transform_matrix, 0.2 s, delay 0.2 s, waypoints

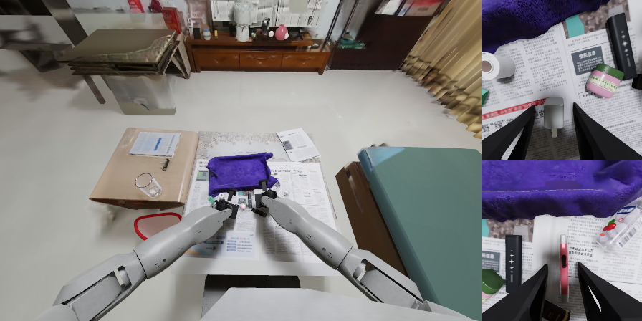R 507 -57 17, 34 3 -94, 10 -99 0, 42. L 455 123 20, 33 -9 -94, -28 -96 0, 53. Base. Camera 160 63 915, 56 0 -83, 1 -100 0
right matrix: 0.935 0.105 0.338 0.507 0.099 -0.995 0.033 -0.057 0.340 0.003 -0.941 0.017; gripper: 0.042
left matrix: 0.902 -0.282 0.326 0.455 -0.266 -0.960 -0.093 0.123 0.339 -0.003 -0.941 0.020; gripper: 0.053
base: 0.000 0.000 0.000

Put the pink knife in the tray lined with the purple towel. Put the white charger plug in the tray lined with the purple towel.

right matrix: 0.936 0.111 0.333 0.507 0.103 -0.994 0.042 -0.059 0.336 -0.005 -0.942 0.017; gripper: 0.039
left matrix: 0.899 -0.288 0.329 0.455 -0.270 -0.958 -0.100 0.123 0.343 0.001 -0.939 0.020; gripper: 0.050
base: 0.000 0.000 -0.001
